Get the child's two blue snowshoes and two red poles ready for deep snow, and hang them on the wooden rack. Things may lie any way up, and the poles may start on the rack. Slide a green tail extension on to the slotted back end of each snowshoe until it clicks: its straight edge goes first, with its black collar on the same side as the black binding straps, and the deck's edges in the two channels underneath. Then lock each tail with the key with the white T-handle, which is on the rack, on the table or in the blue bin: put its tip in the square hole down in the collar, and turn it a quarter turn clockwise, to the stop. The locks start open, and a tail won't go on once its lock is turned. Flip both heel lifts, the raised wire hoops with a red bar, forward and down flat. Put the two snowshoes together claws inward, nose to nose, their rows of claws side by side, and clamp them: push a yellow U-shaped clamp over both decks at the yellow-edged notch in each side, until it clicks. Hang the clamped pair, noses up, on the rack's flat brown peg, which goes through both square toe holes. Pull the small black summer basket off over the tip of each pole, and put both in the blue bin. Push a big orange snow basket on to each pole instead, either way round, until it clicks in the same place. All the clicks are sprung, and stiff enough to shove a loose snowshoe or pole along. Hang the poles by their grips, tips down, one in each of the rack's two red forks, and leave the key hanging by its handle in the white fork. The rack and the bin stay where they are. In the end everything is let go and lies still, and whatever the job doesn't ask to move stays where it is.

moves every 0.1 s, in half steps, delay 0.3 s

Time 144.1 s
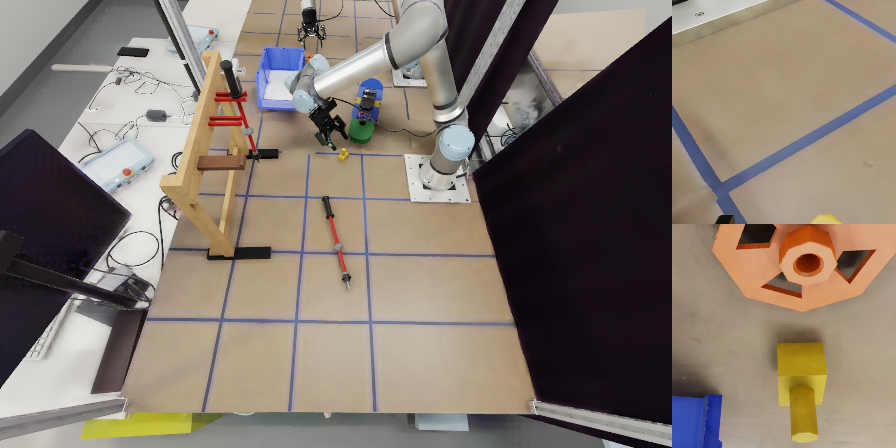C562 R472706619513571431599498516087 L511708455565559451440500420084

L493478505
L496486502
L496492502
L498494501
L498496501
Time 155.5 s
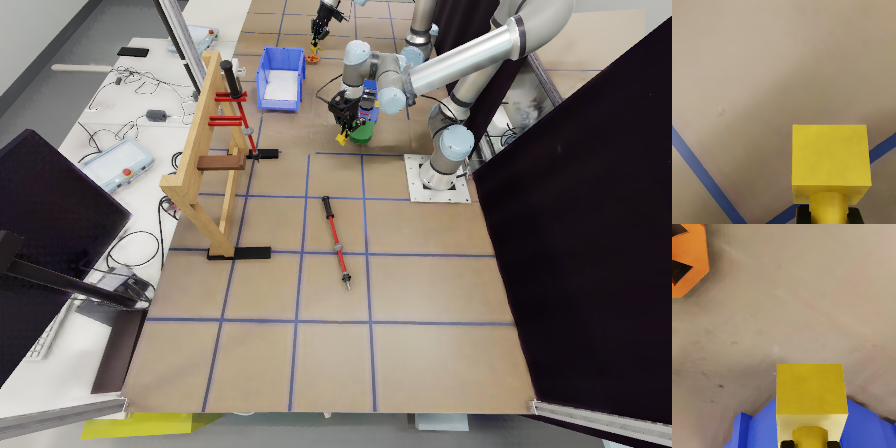C562 R473692609459587471556499417016 L512693454495600493420500560017

R501492502502508499490
R500492500502506499490
R498494501
R498494501
R499496503
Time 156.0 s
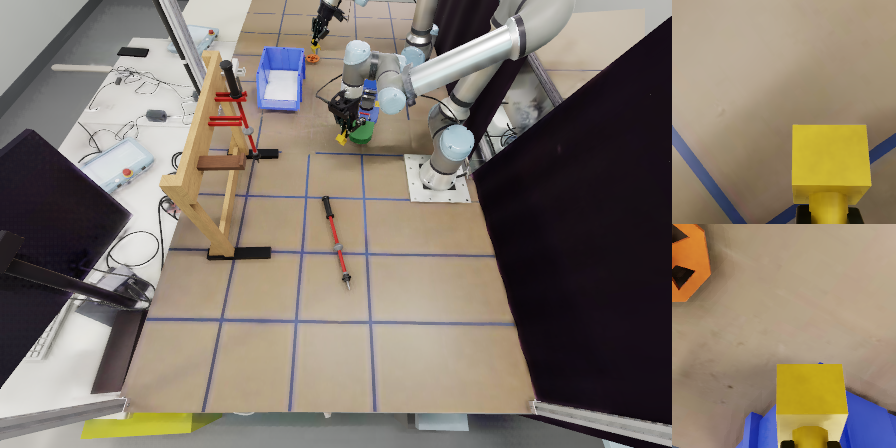C562 R473691609458587475551499414016 L512693454495600493420500560017

R499496503
R499496503
R499496503
hold
hold
hold
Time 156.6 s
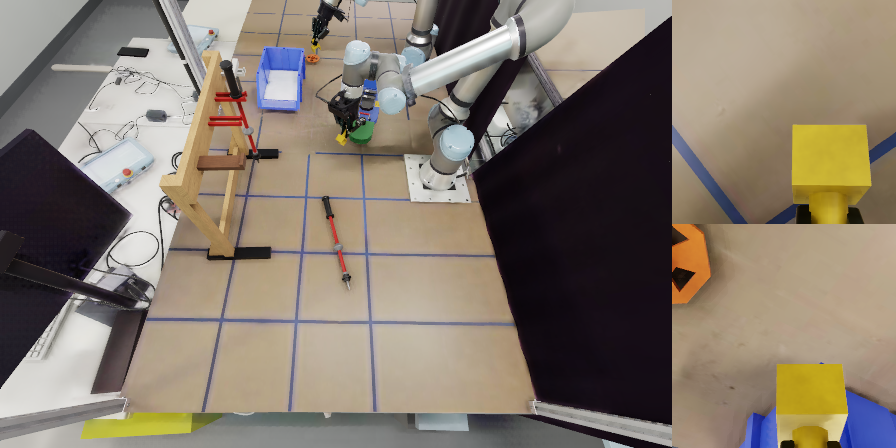C562 R473690609458587476550500413016 L512693454495600493420500560017

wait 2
R499504494498500496490
R501514478493504490490
R502530454486508478490
R507550421480514463490
R515566389475518446490
R527580360473524431490
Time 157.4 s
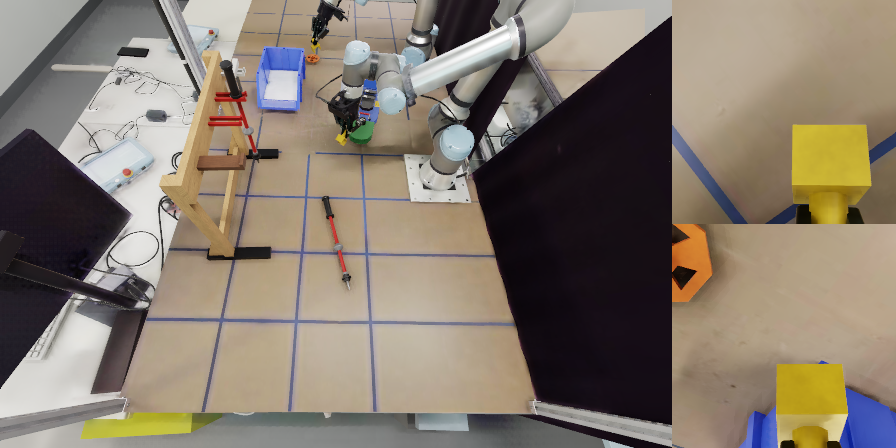C562 R473690608459588475549499413016 L512693454495600493420500560017

R543590336475528415490
R561596317481532404490
R582596306489534394490
R599590301500536389490
R618582304513536388490
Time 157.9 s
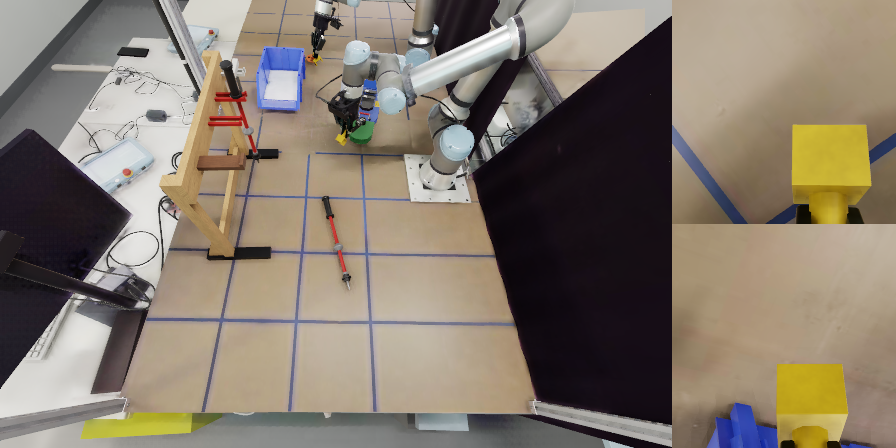C562 R476700592482592466536474410016 L512693454495600493420500560017

R630570311524532389490
R638558325535528394490
R639546342543524401490
R633534364547518412490
R621524387546514426490
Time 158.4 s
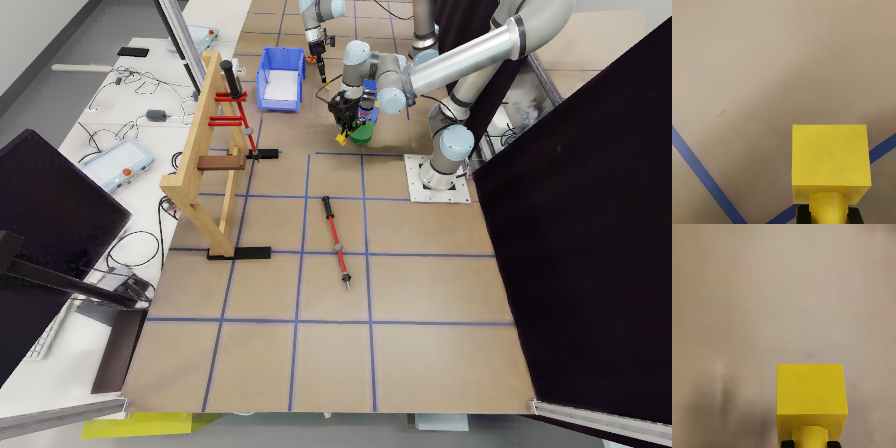C562 R490713562529589465500464407016 L512693454495600493420500560017

R602516413542510441490
R575510437532506458490
R551506461523504473490
R529504477513502486490
R517504488508500492490
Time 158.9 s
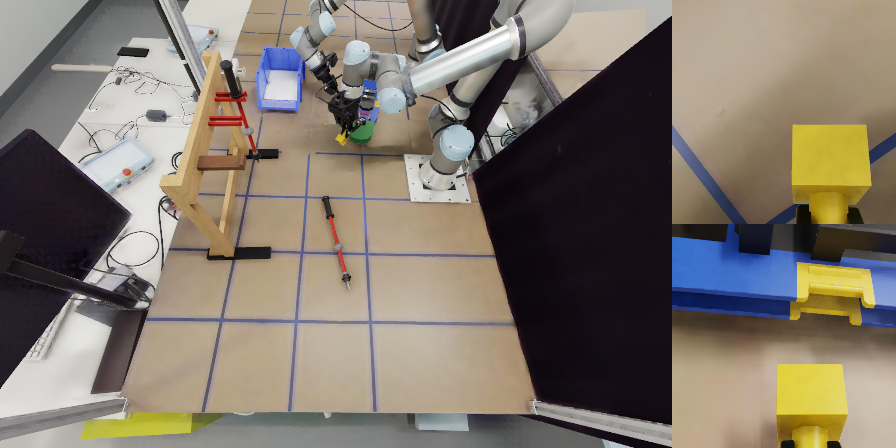C562 R509718543563575479480489403016 L512693454495600493420500560017

R508504494
R505504496
R503504497
hold
hold
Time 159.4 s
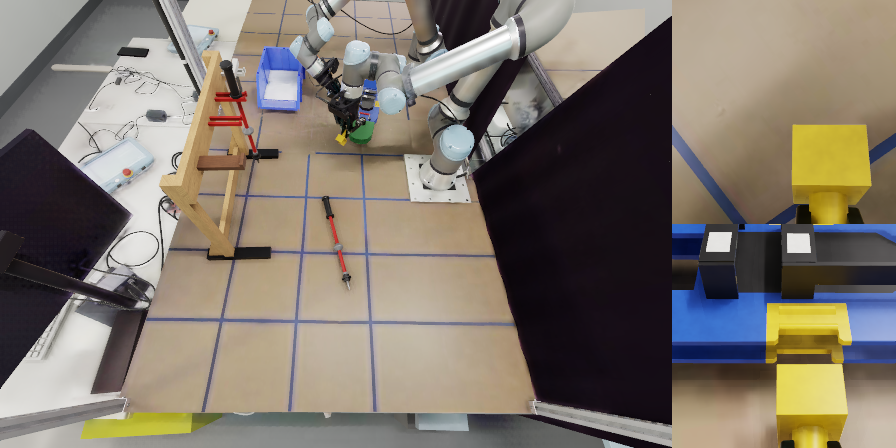C562 R514718539569571484478498402016 L512693454495600493420500560017

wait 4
L501502506498502501490
L502504525497508503490
L506508554495518509490
L513512592495532513490
L523518629493544518490
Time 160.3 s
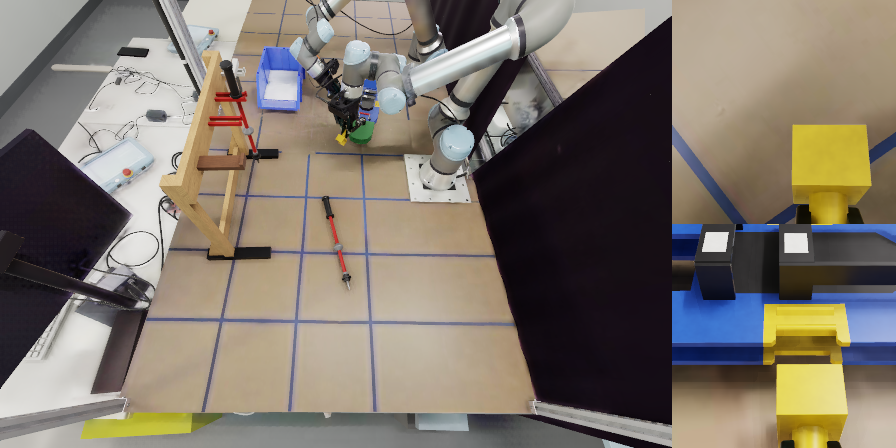C562 R514719539569570484479499402016 L512693454494600493420500561017

L539520666492556523490
L558520695492566527490
L583520719494574531490
L611516733495580535490
L595512681497562528490
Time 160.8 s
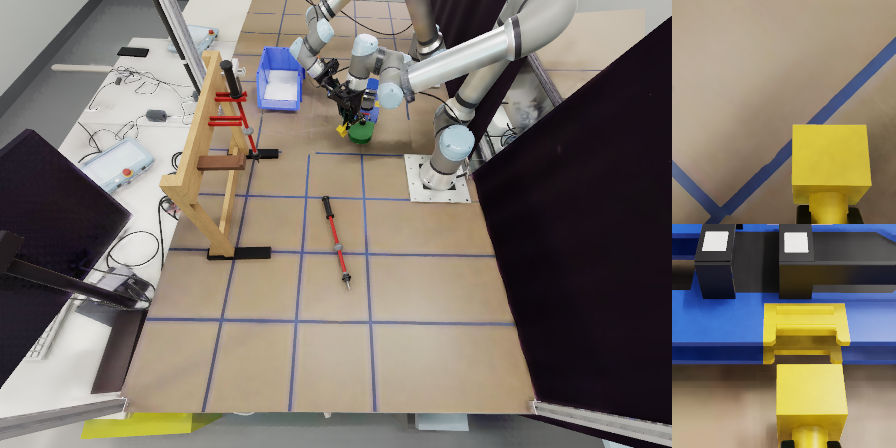C562 R514719539569571484479499402016 L514695469485599492432496574017

L617510682499564529490
L642506683502566530490
L673504689505572533490
L644502647505558526490
L662500639507560527490
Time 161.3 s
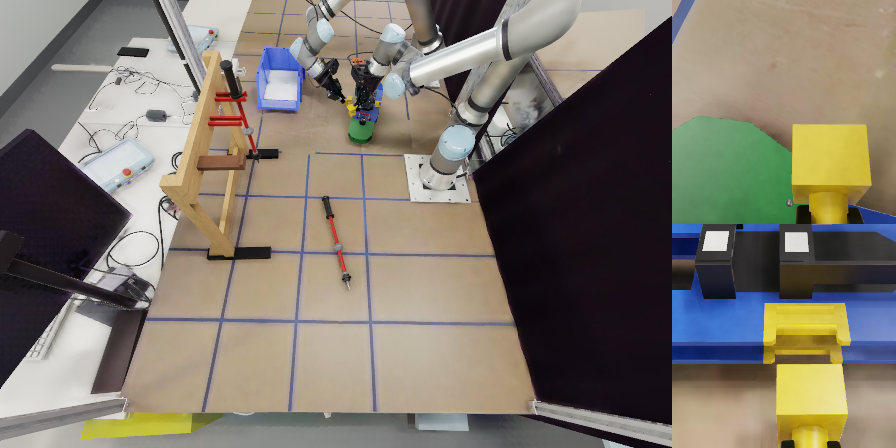C562 R514719539569571484479499402016 L528697500468595498464490593017

L674498628509560527490
L691496620511560526490
L696494607513560525490
L683492587513554520490
L658492565512546517490
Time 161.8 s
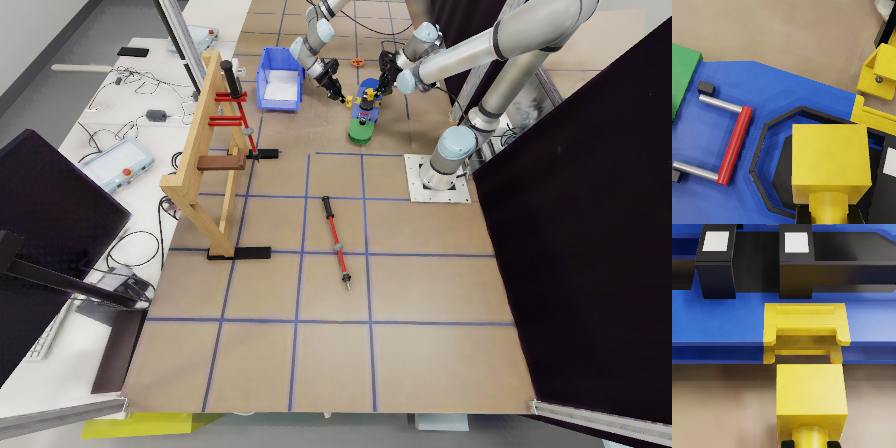C562 R514719539569571484479499402016 L551696524455588514498484599017

L618494543507534512490
L577498523506522508490
L544500512502512506490
L522502506501506502490
L512502502
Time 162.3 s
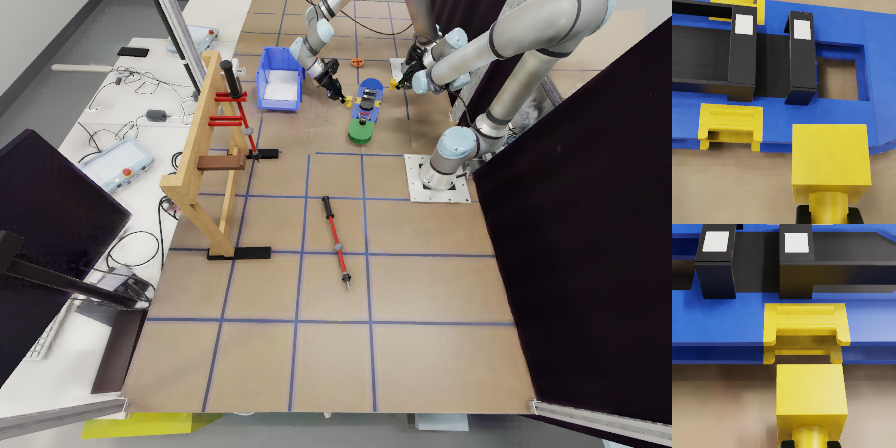C562 R514719539569571484479499402016 L576695537453582532526479594017

L504502500
hold
hold
hold
L486534488493496503490
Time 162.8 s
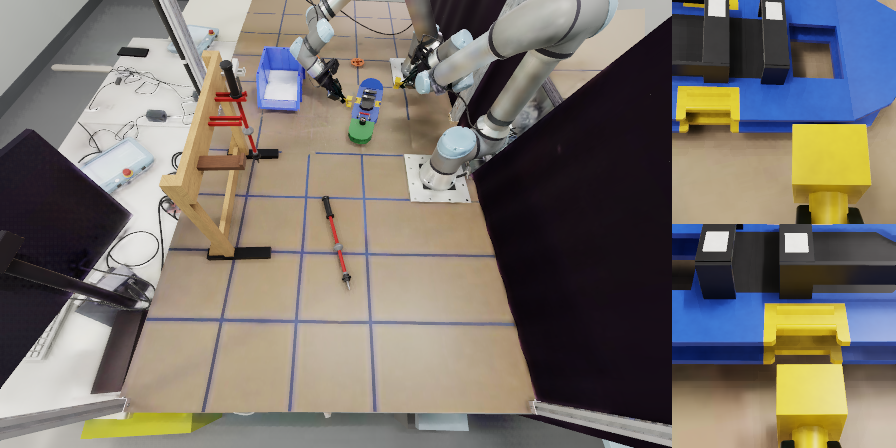C562 R514719539569571484479499402016 L581695538453581534530478593017

L456602458476490510490
L430662423461482515490
L425674410457482516490
L440638426464486513490
L462590447476490510490
L478548470487494506490
L488522483493498503490
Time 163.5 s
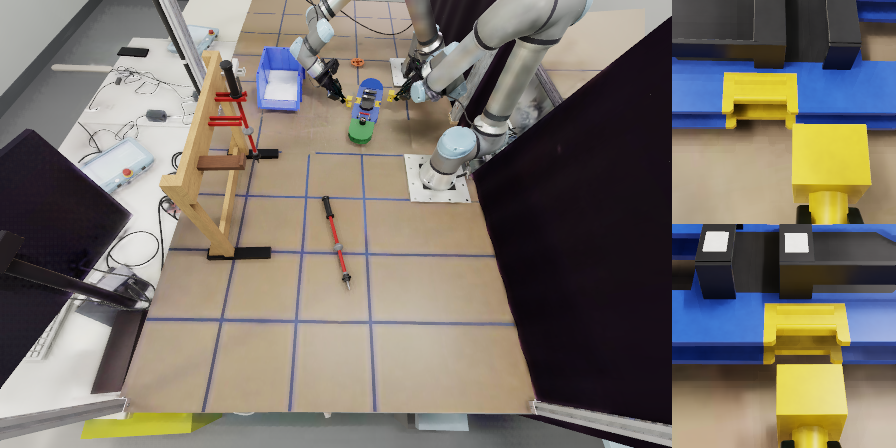C562 R514719539569571484479499402016 L574711532447582521526492596017

L494510492
L496504495
hold
hold
hold
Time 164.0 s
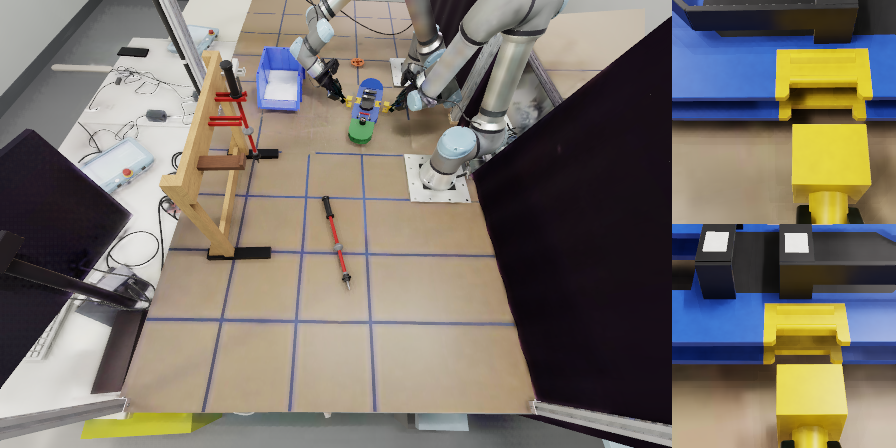C562 R514719539569571484479499402016 L571719527444582513523501597017

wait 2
R506498499 L491498504503500501490
R510498498 L482498508
R516496497 L482498508
R518496497 L487500506
R522496495 L485500506
R524496494 L483500505
R525498493 L477500508
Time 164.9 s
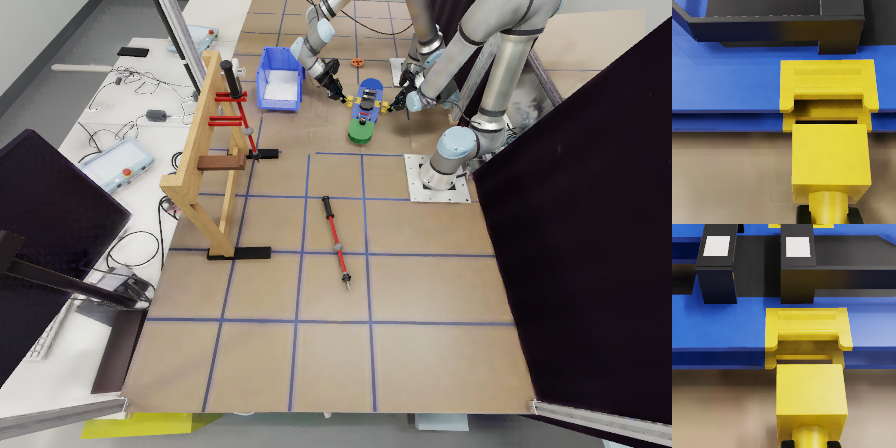C562 R515719539569570484478499402016 L569719527444582513523500597017

R527498493 L475500508
R529500492 L473500509
R529500492 L473500507
R529500492 L471500508
R527500493 L471500508
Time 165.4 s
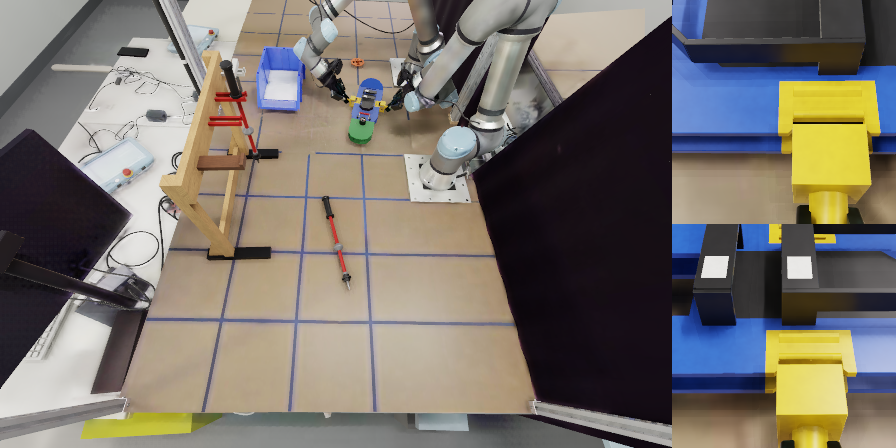C562 R518718538569570484478499402016 L566719527444582513523500597017

R527500493 L471500508
R527500493 L471500508
R521500493 L479500507
R517500495 L485500506
R509498496 L491500504
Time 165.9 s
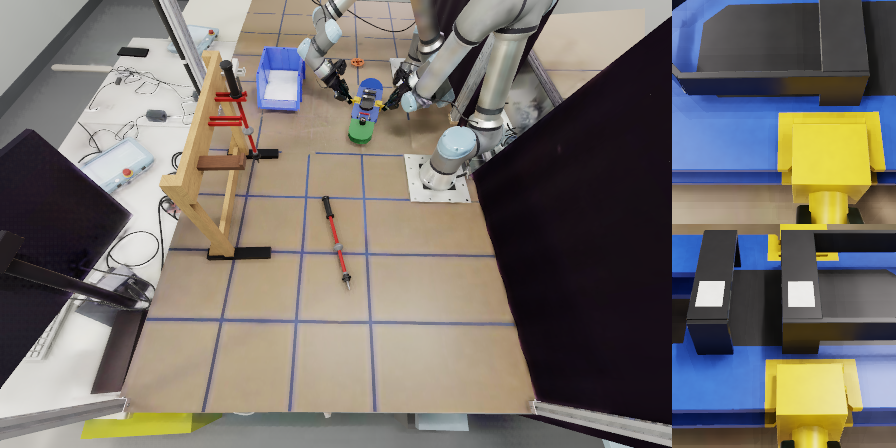C562 R523718537569571484478499402016 L562719528444582513523500597017

R506498498 L495500504
L497500503
hold
R504500498500500500518 L497500503502500499518
R504500498500500500518 L497498503502500499518
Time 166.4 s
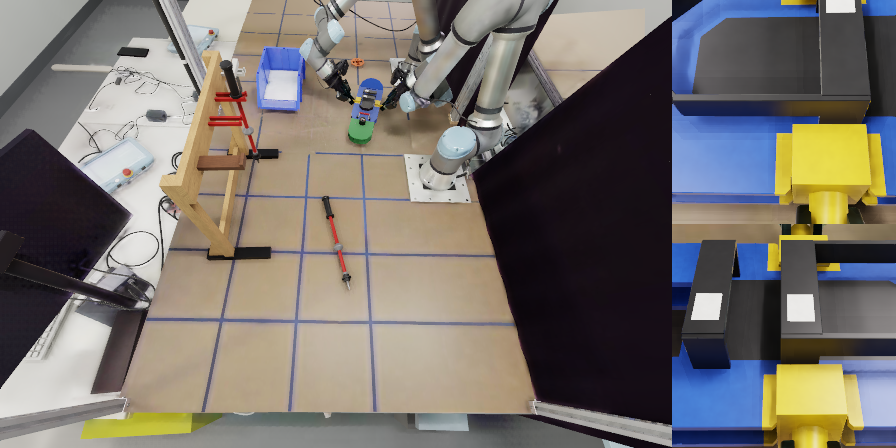C562 R525718537569571484478499402016 L560719529444582513523500597017

R504500498500500500518 L497498503502500499518
R504500498500500500517 L498498501500500500518
R492492501500500500540 L506490499500500500540
R482482503500500500540 L514480498500500500540
R475474507500500500540 L520470496500500500540
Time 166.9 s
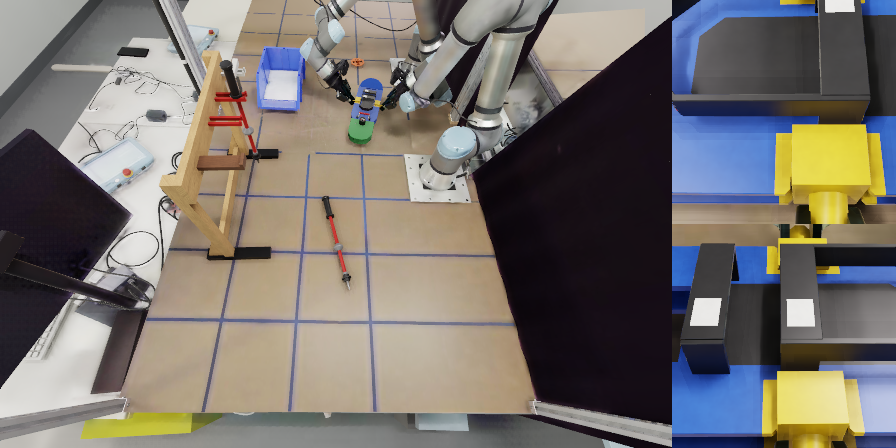C562 R525718536569571484478499402027 L560719529444582513523500597024

R466468508500500500540 L524464496500500500540
R467470510500500500528 L525466493500500500533
R465468509500500500526 L525466493500500500532
R465468509500500500513 L527464493500500500517
R465468509500500500513 L528464494500500500514
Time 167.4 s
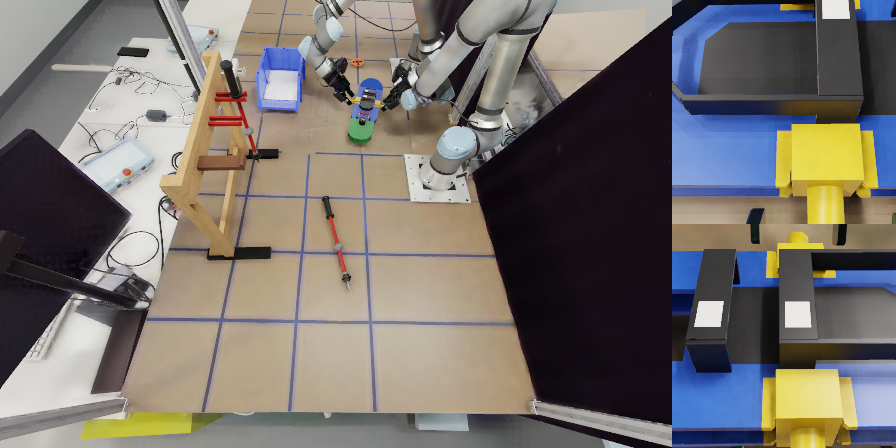C562 R523716537569571484478499402067 L562716529444582513523500597063

R465468511500500500514 L530462494500500500514
R467470510 L528464494500500500508
R475478508 L520474496
R483486505 L514482496
R489494505 L508490499
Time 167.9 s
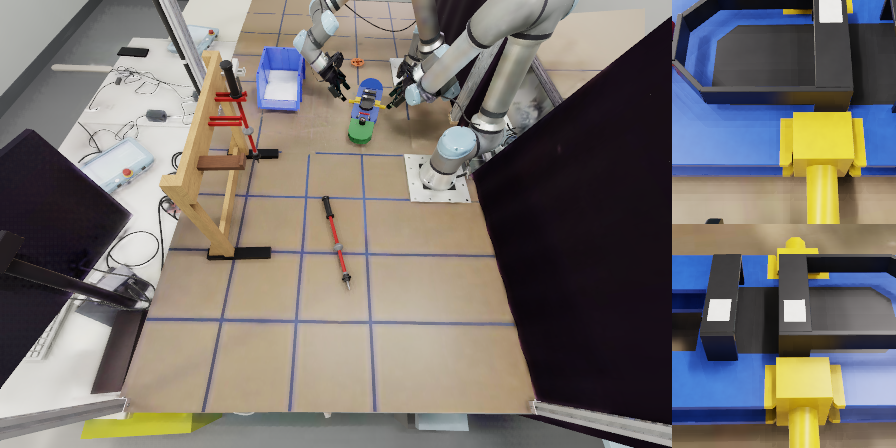C562 R518711538569571484478499402087 L565711528444582513523500597088

R493498503 L504494500
R494500502 L503496501
hold
hold
hold
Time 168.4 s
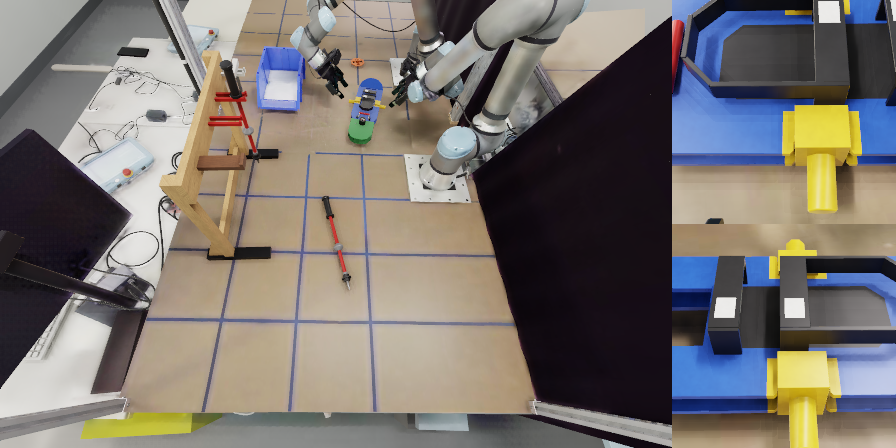C562 R516708539569571484478499402087 L567708527444582513523500597088

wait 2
R490484498494504502500
R456440495480514509500
R410370493458528518500
R358288500437540531500
R374310502445536528500
R351256518434542539500
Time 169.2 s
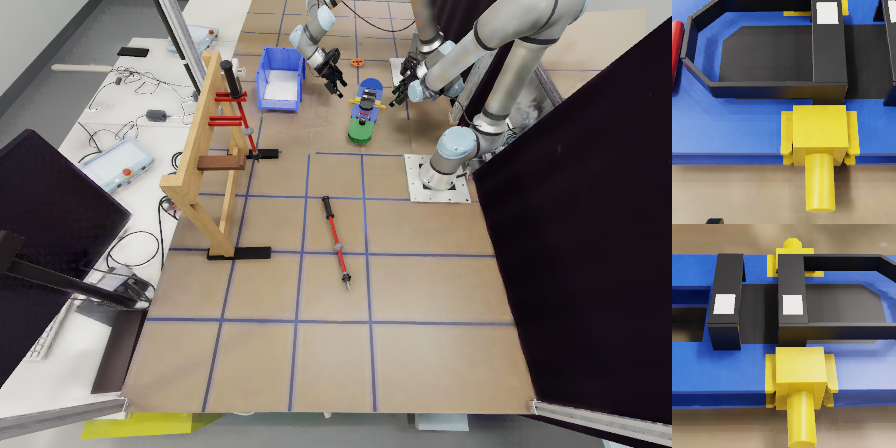C562 R513706539568571481476496403087 L568708527444582513523500597088

R390312517451532532500
R373264533443536544500
R406318529458528533500
R396278542454532544500
R402268551454532546500
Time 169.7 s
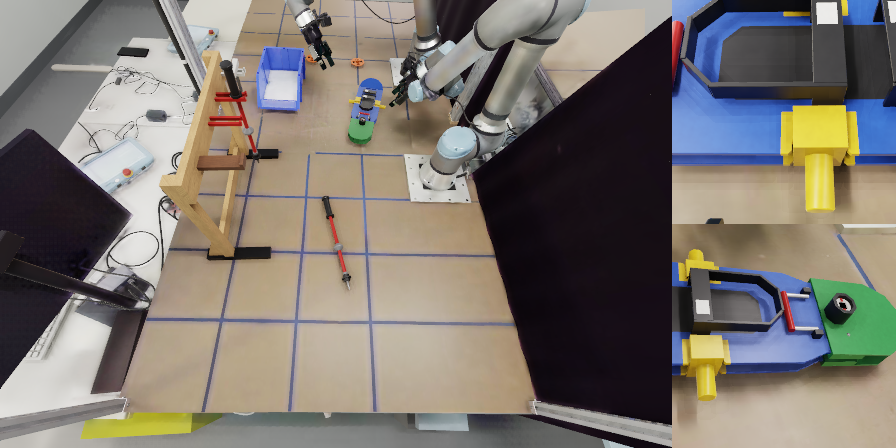C562 R494677539550569448462463415087 L568708527444582513523500597088

R425314543464526537500
R442344538470522532500
R465398524483514520500
R480436515490508513500
R490464507494504507500
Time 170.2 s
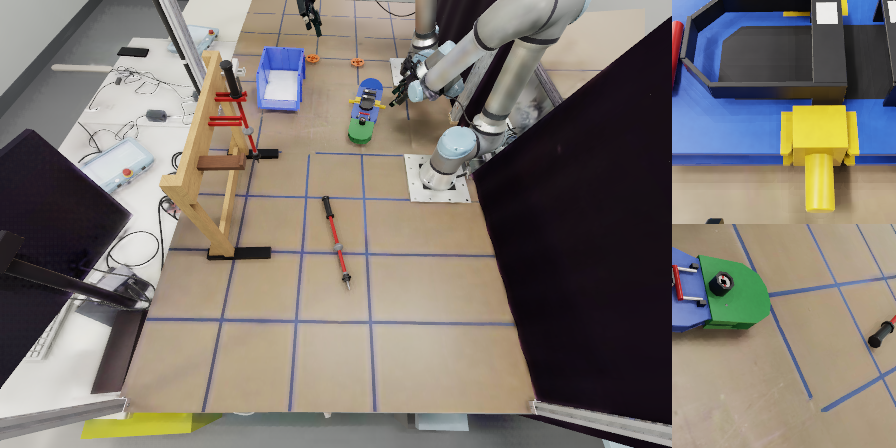C562 R479646545526562426460437433087 L568708527444582513523500597088

R495480504
R498488501
R500492500
R500494500
hold
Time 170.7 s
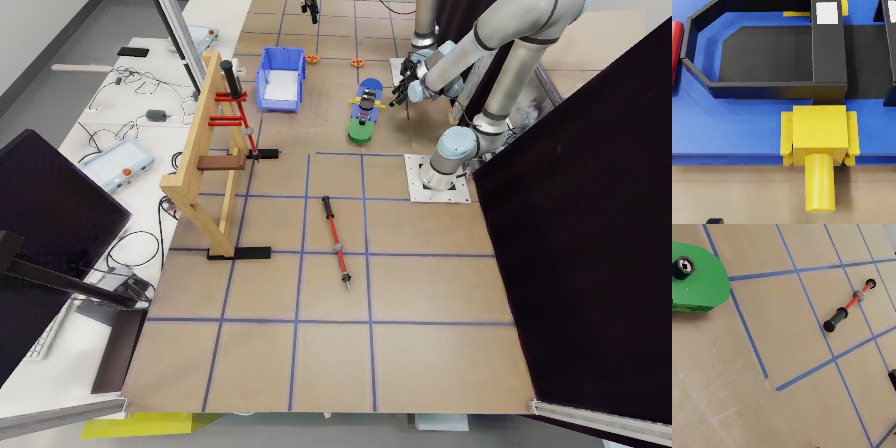C562 R475637548518559421462431439087 L568708527444582513523500597088

hold
hold
hold
hold
hold
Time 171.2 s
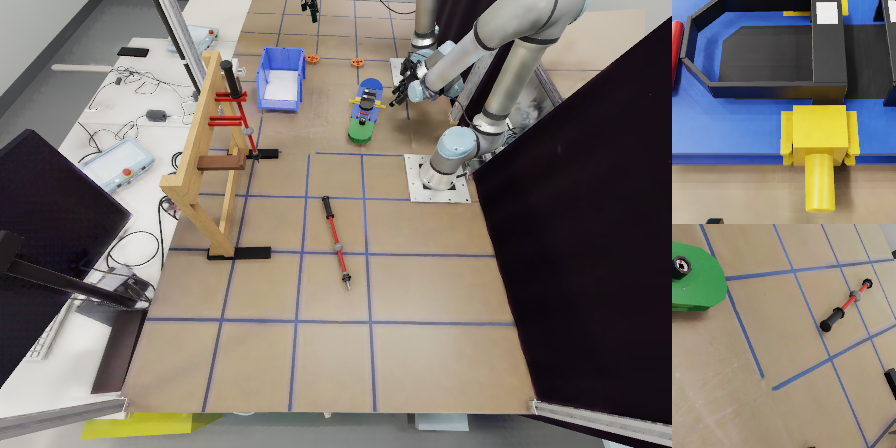C562 R475636548518559421462430440087 L568708527444582513523500597088

L496502502496502500500
L493502503493508499500
L487502506486514497500
L482502508481520495500
L478502509475526493500
L472502510470532491500
L468500512467538490500
L463500511464544487500
L459498511463550485500
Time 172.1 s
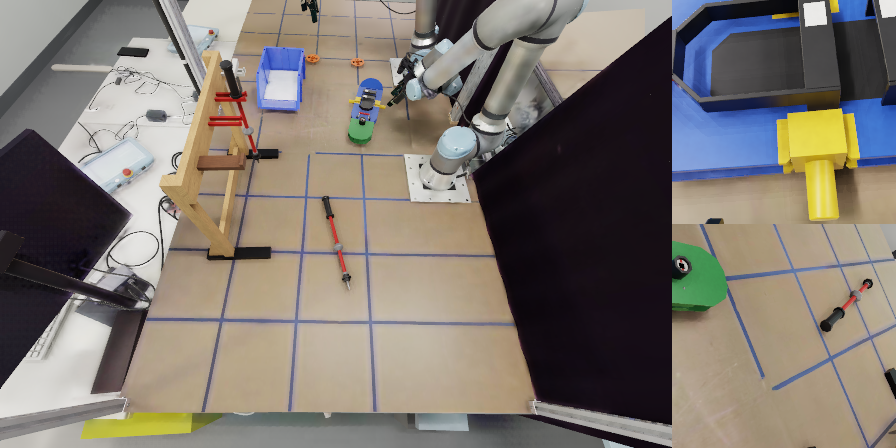C562 R475636548518559421462430440087 L566709528447584511531507595088

L456496510462554483500
L456492508462558482500
L453490507463562479500
L452486505464564476500
L451482502466566476500
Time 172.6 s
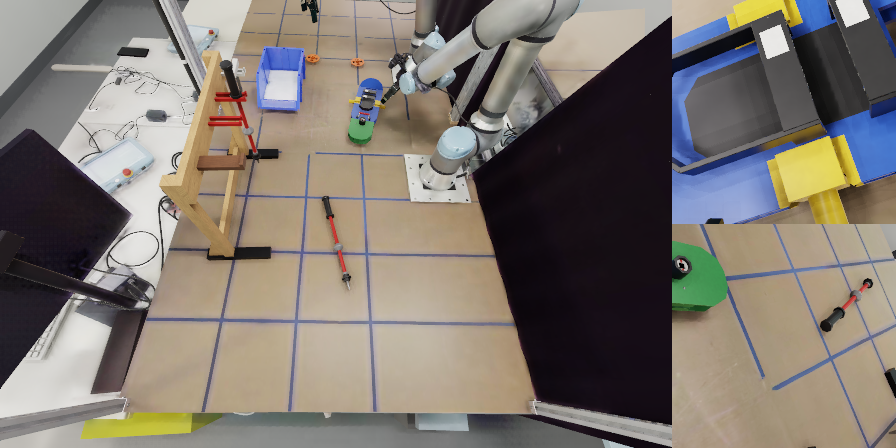C562 R475636548518559421462430440087 L560709529455589506553521582088

L452480499467568475500
L453476496471570473500
L455472496475570472500
L456470493477568471500
L457466492481568471500
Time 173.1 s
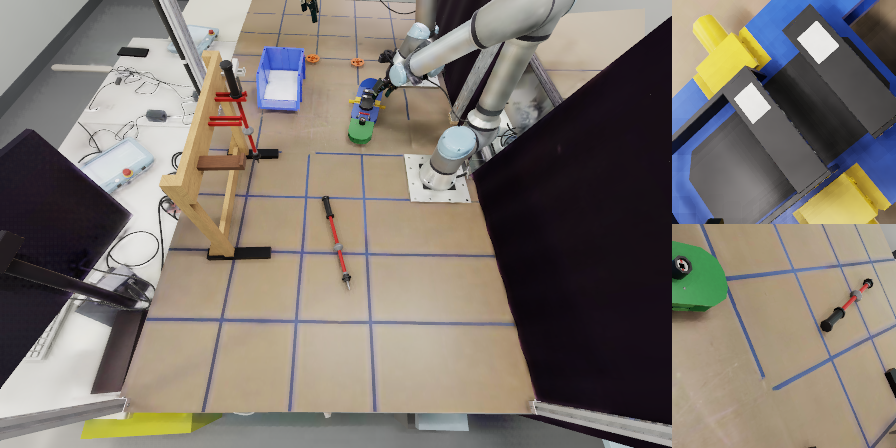C562 R475636548518559421462430440087 L554707529467595501579527555088

L459464490484566472500
L462464488489564474500
L465462489492560475500
L468464487494556476500
L471464488497550477500
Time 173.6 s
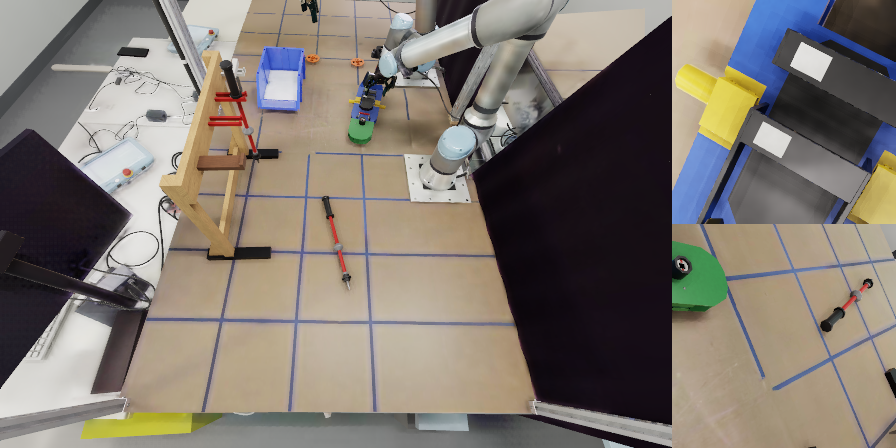C562 R475636548518559421462430440087 L547704528482598498596518520088

L474466490498546481500
L478468490499540483500
L482472493501534487500
L486476493502526488500
L489482496501518493500
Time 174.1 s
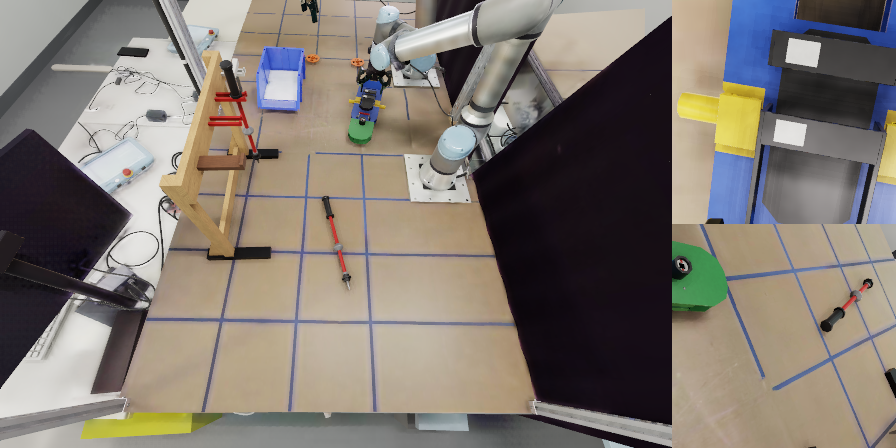C562 R475636548518559421462430440087 L543699526494600498599506491088

L493486499502512495500
L496490500501506497500
L496494502
L496496502
L496496502
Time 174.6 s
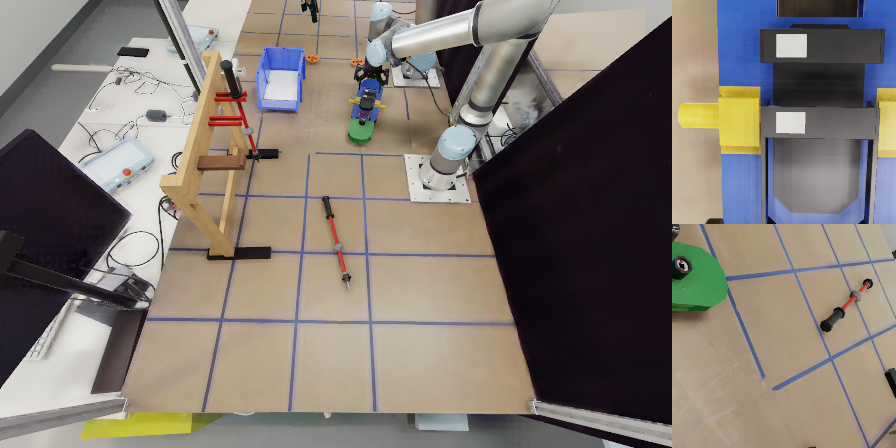C562 R475636548518559421462430440087 L541696525500600499598500479088

hold
hold
hold
hold
hold
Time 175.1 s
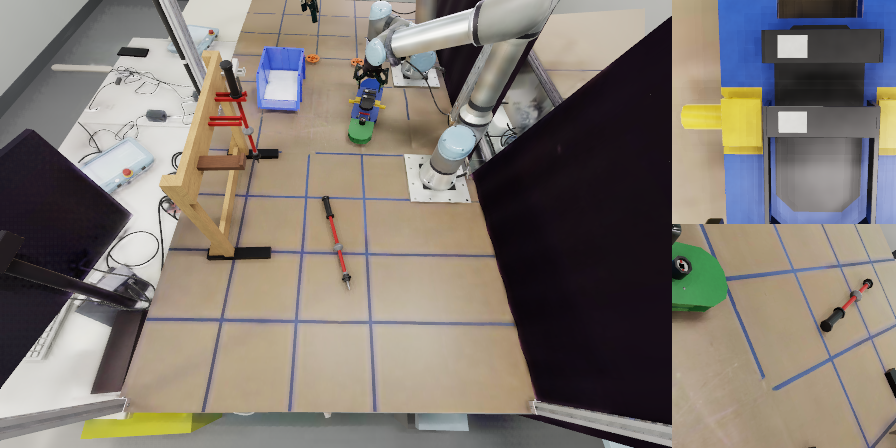C562 R475636548518559421462430440087 L540695525500600499597500478088

hold
L502512499
L502524499
L502536499
L502546499
L502550499
L502552499
L502550499
L503550497
L503550497
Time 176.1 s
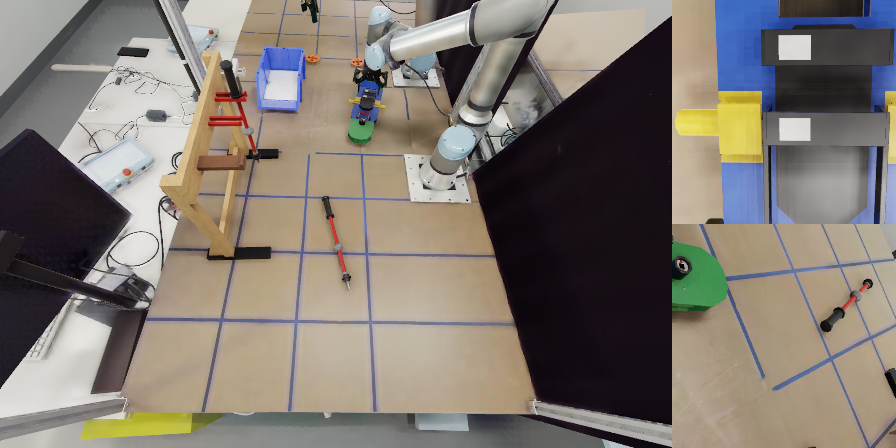C562 R475636548518559421462430440087 L540700526500600499597500478088

L503552497
L501552497
L502552499
L502548499
L502542499
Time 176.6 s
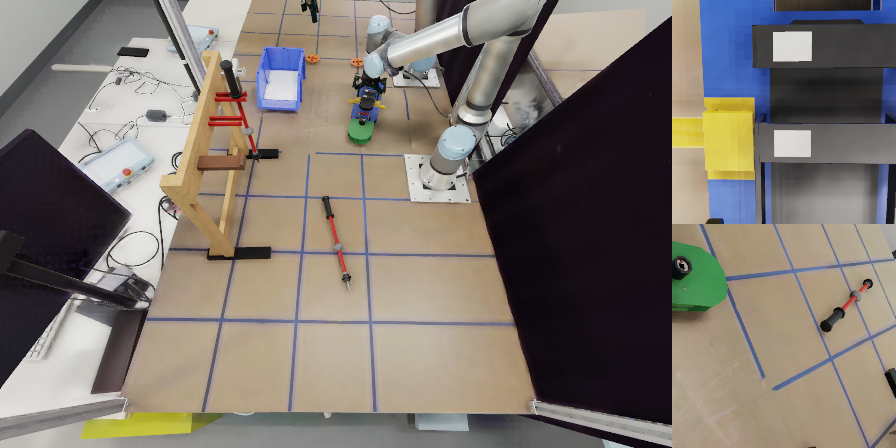C562 R475636548518559421462430440087 L540707525500600499597500478088

L502538499
L501528497
L501518497
L501512497500502500460
L501506497500502500460
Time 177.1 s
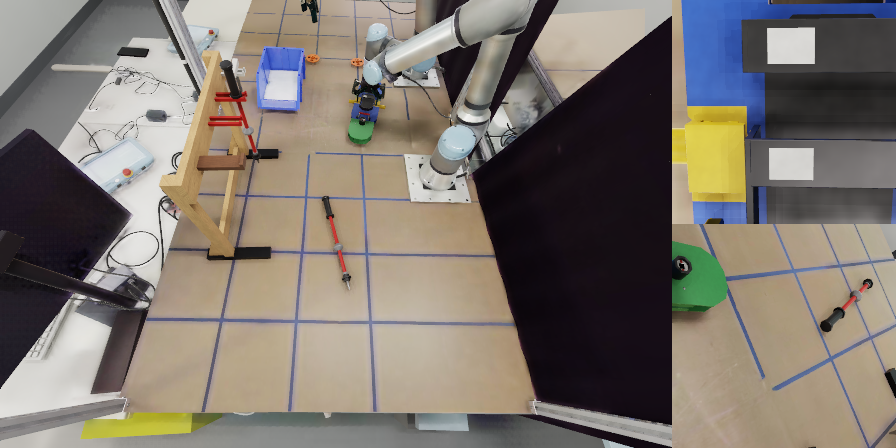C562 R475636548518559421462430440087 L540713525500600499598500478088

L502504499500502500460
L502504499
L502504499500500500460
L502502499500500500460
L502502499500500500460
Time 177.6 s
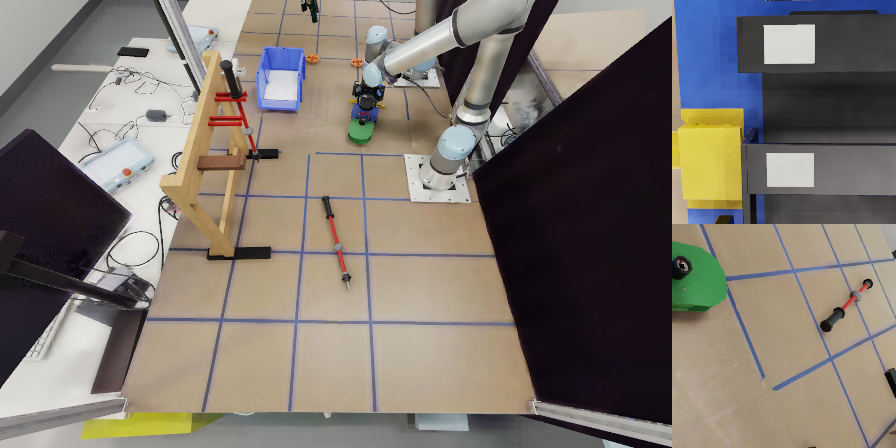C562 R475636548518559421462430440087 L540715525500600500597500477074

L502502499500500500460
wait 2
L504502498
hold
L504490498
L504478498
L504466498
L500456500
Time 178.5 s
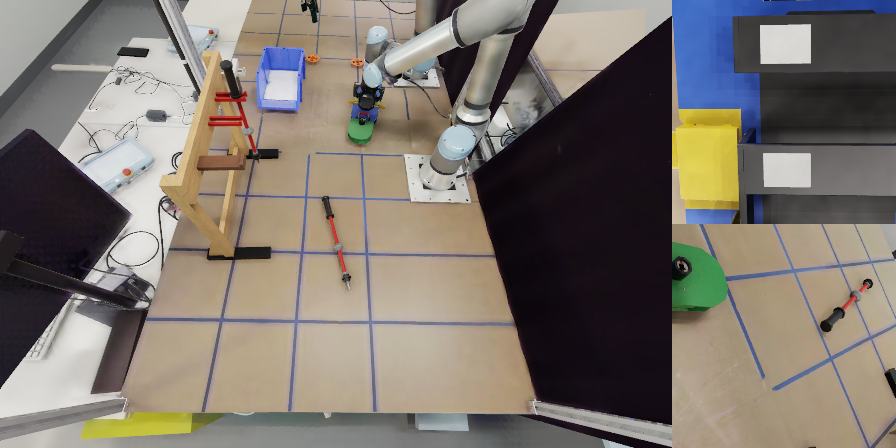C562 R475636548518559421462430440087 L540715525499600500597501477067

L497448503
L497458503
L497458503
L499456503
L499452503
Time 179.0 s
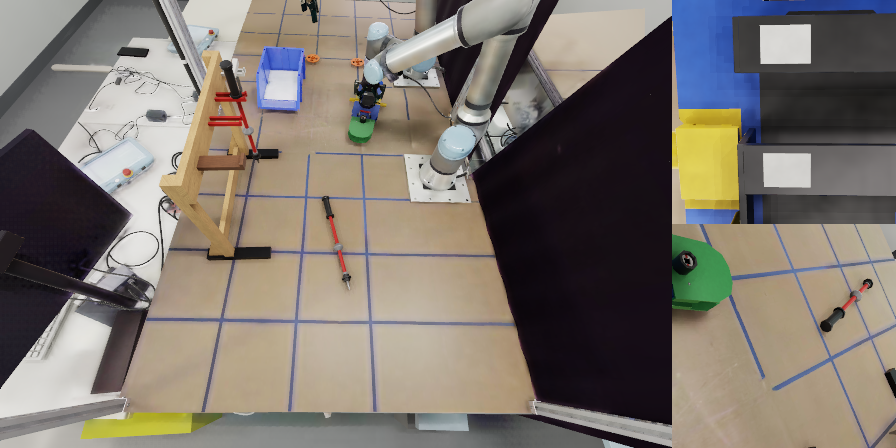C562 R475636548518559421462430440087 L541711525500600499597500477067

L499448503
L499446503
L499456503
L499468503
L499480503
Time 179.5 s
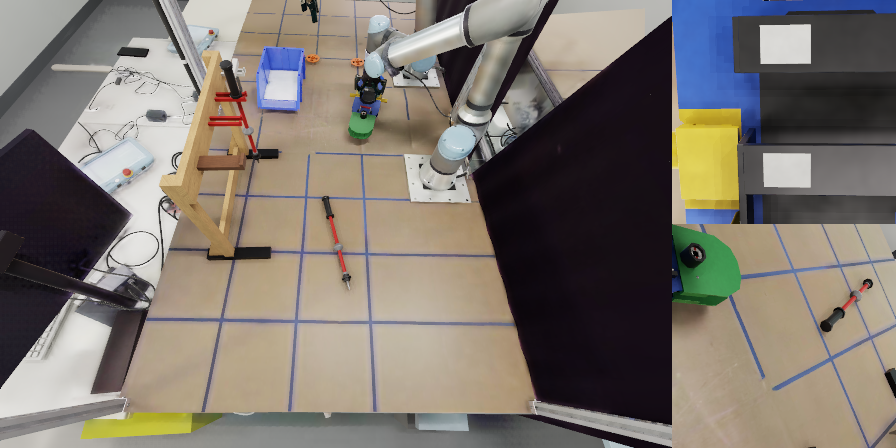C562 R475636548518559421462430440087 L541705525500600499597500477067

L499486503
L499490503
L499494503
L499496503
hold
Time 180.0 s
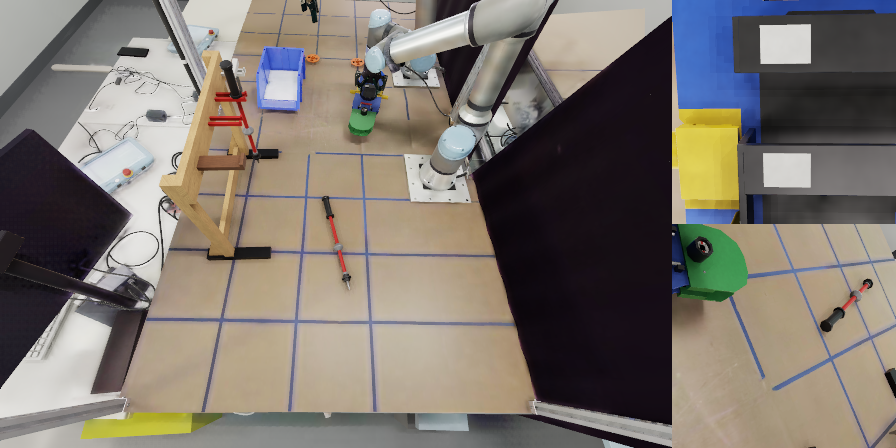C562 R475636548518559421462430440087 L541701525500600499597500477067

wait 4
L496502500502498499490
L478500501507492501490
L454498498514484503490
L420496495524472505490
L387490490534462509490
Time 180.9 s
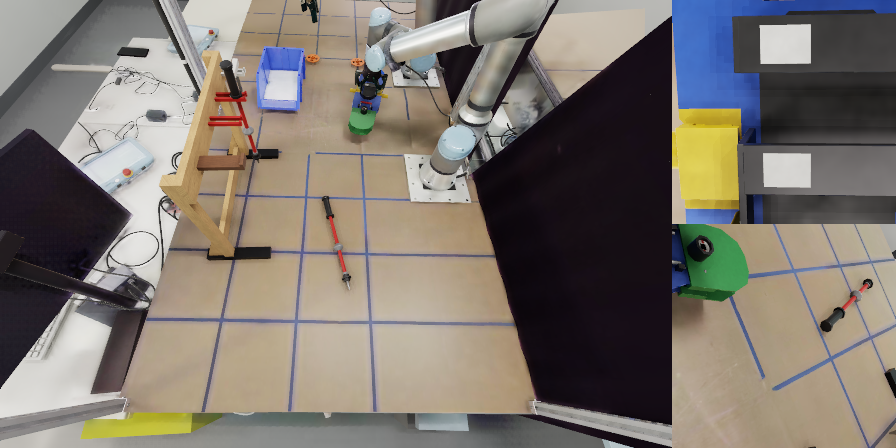C562 R475636548518559421462430440087 L540700525499600500597501477067

L352482481543452514490
L320470466552444519490
L293454448560438522490
L273438421565432529490
L259418390569430534490
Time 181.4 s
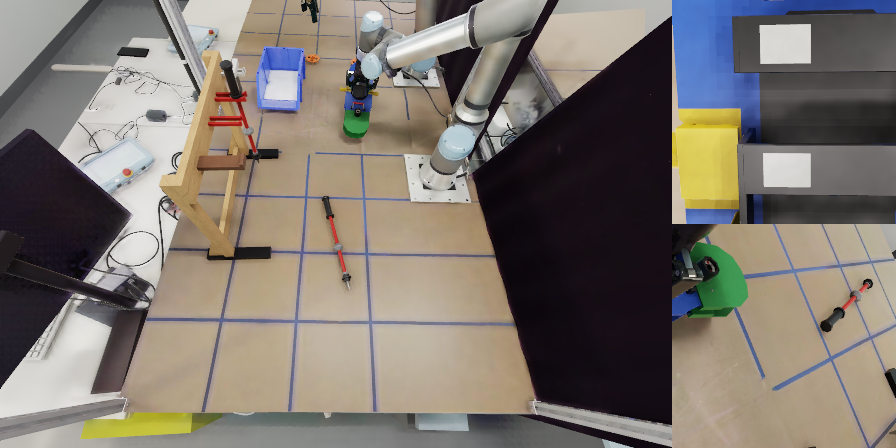C562 R475636548518559421462430440087 L527699525495599514600506493067

L314432406554446529490
L315418379554448534490
L319402351554448540490
L359420375542460532490
L357402344543456538490
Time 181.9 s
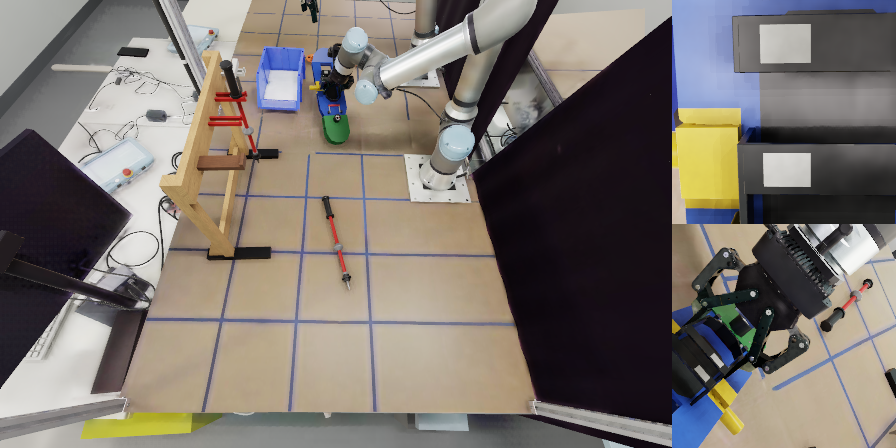C562 R475636548518559421462430440087 L495690514472588539594517530067

L367388316543456545490
L398408348534464538490
L406394321534464544490
L422384303534464549490
L438372279532464554490
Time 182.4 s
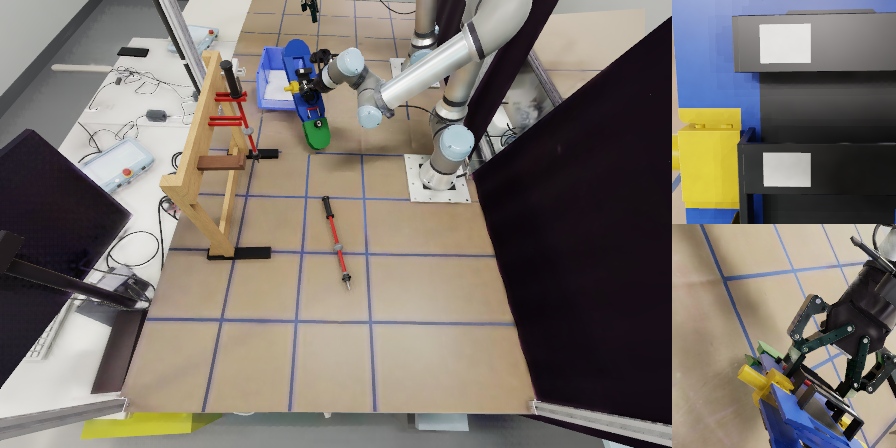C562 R475636548518559421462430440087 L471676493446569548580523556067

L458398322523472543490
L478398318519474544490
L496402323514476544490
L512402321511476545490
L526406328508478544490
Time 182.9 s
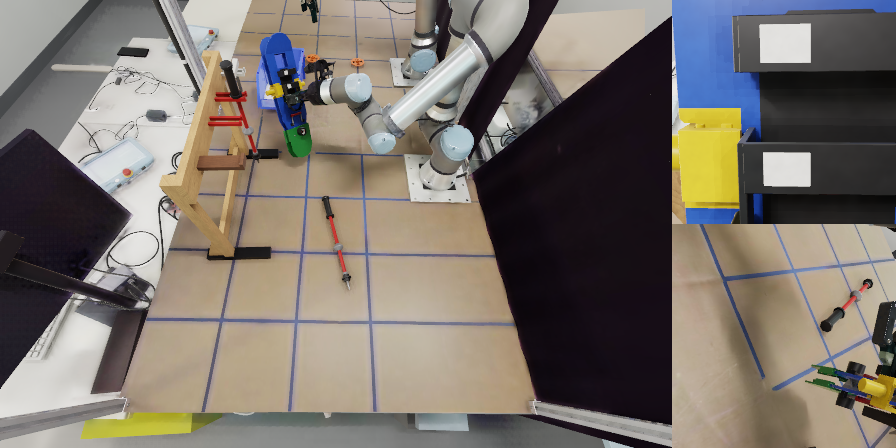C562 R475636548518559421462430440087 L459659464423545546561529573067

L536416345505480541490
L540432370502484534490
L537448399499488529490
L530464428498492520490
L520478456498496512490
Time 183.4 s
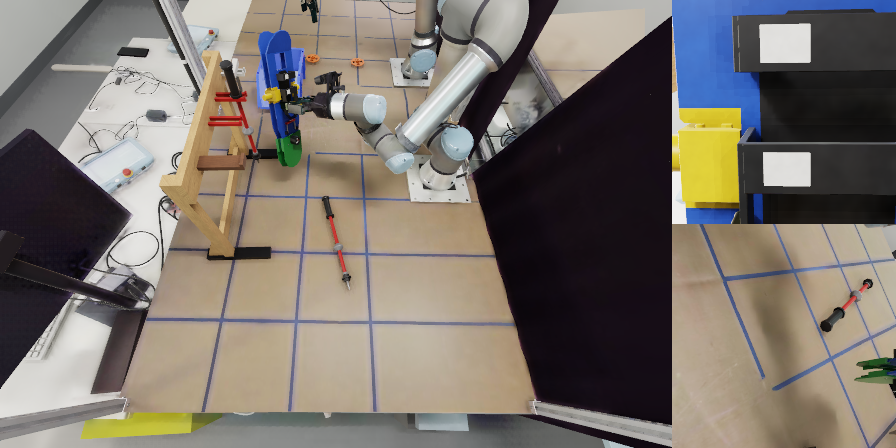C562 R475636548518559421462430440087 L460645438410523538544537582067

L513488475499498507490
L507496486
L504498494
L503500497
hold
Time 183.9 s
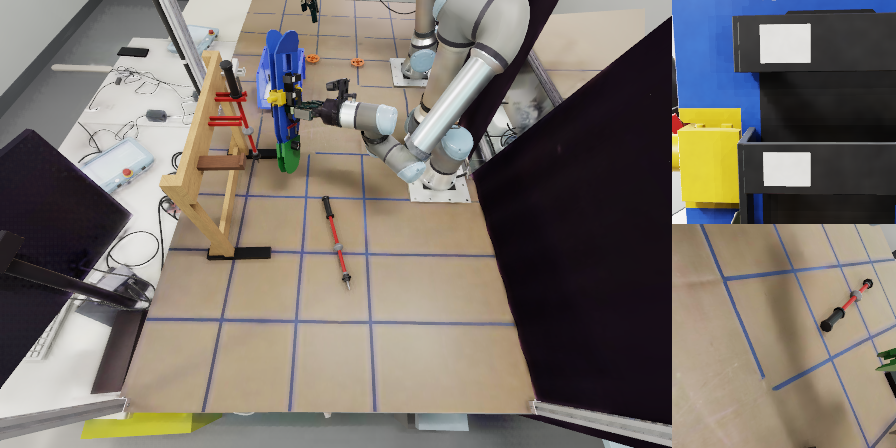C562 R475636548518559421462430440087 L464639428407514534537542583067

L497504484504496498490
L486510443511488500490
L474518383522476499490
L465530317535464500490
L466544258545454503490
